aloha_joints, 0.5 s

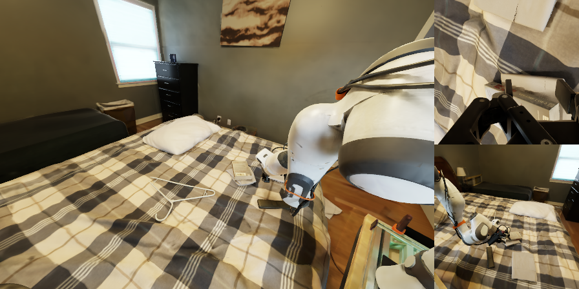R joints 48 57 -48 -140 1 204 -23, 555 -131 105, 46 -49 -74, -53 52 -67, 54. Camera 262 488 641, 65 -56 -52, -63 -77 6
[0.845, 0.994, -0.842, -2.442, 0.011, 3.553, -0.398, 0.62]

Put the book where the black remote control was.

[0.863, 0.989, -0.828, -2.304, -0.029, 3.435, -0.448, 0.62]
